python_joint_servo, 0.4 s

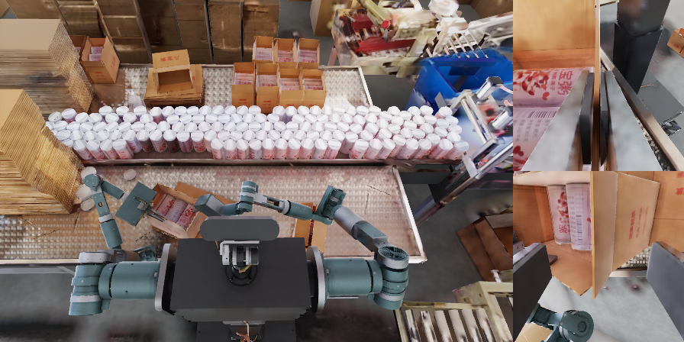R joints -42 101 24 -99 32 82 109, 304 163 254, 27 60 -75, -30 -69 -66, 60. L joints -103 -88 71 -111 -80 140 75, 307 333 209, -33 -80 -50, -91 42 -6, 3. Camera -179 -14 1314, 54 -3 -84, -2 -100 2
right.servo_j([-0.728, 1.769, 0.413, -1.726, 0.565, 1.436, 1.906])
right.gripper.move(0.060)
left.servo_j([-1.805, -1.535, 1.241, -1.942, -1.401, 2.448, 1.301])
left.gripper.move(0.003)

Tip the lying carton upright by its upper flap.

left.servo_j([-1.798, -1.529, 1.244, -1.945, -1.403, 2.441, 1.291])
left.gripper.move(0.030)
